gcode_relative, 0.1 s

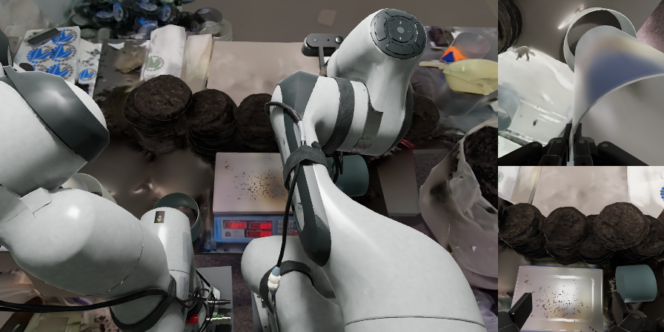R 348 -198 564, 47 1 -89, -2 -100 -2, 89. L 389 588 451, -22 32 -92, -88 -47 4, 6. Camera -109 -3 1092, 50 -5 -87, -6 -100 3

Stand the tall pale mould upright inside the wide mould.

T2 G91 G1 X0.0 Y0.1 Z-7.4 A-0.5 B-0.2 C0.4 S0.4
